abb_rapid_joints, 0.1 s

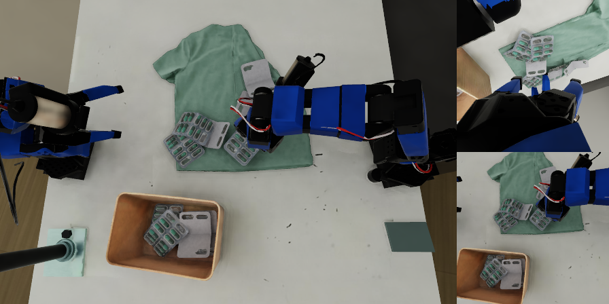R joints 17 35 -24 81 -33, 27 -55 37, -1 -4 -100, -65 -76 3, 56. L joints -15 -86 54 80 70, 25 169 135, 9 -66 -74, 95 -16 26, 59. Camera -108 -38 498, 23 7 -97, 3 -100 -7
T_ROB_R: MoveAbsJ [17.3,35.4,-23.5,81.0,-32.8], vmax, fine, tool0;
T_ROB_R: g_MoveTo 55.8;
T_ROB_L: MoveAbsJ [-14.7,-85.9,53.8,79.8,70.0], vmax, fine, tool0;
T_ROB_L: g_MoveTo 58.7;

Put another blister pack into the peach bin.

T_ROB_R: MoveAbsJ [13.6,23.8,-24.7,84.9,-18.8], vmax, fine, tool0;
T_ROB_R: g_MoveTo 49.1;
T_ROB_L: g_MoveTo 57.8;
